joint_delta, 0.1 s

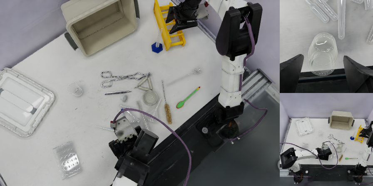R joints -23 134 116 -73 -11 92, 446 -421 62, 8 19 -98, 91 -43 -1, 56. L joints -67 90 53 -40 -20 -56, 144 55 50, 41 -5 -91, -15 -99 -1, 70. Camera 149 5 791, 19 -15 -97, -64 -77 -1

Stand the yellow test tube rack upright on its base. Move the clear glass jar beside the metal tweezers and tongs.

R507497484519500501501 L508510497523500515501
